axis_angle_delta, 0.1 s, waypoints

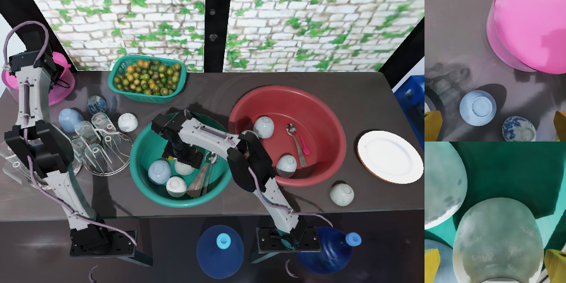R 277 50 48, 1 1 -100, -35 -94 -1, 85. L 489 529 233, 35 57 -74, 93 -29 22, 93. Camera -130 -28 891, 50 -3 -86, -3 -100 2

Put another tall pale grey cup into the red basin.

right position: -0.2 -0.1 -0.8; rotation: -0.66 0.61 0.45 1.2; gripper: 8.6
left position: 0.1 0.0 0.0; rotation: -0.06 1.00 -0.07 0.3; gripper: 9.4
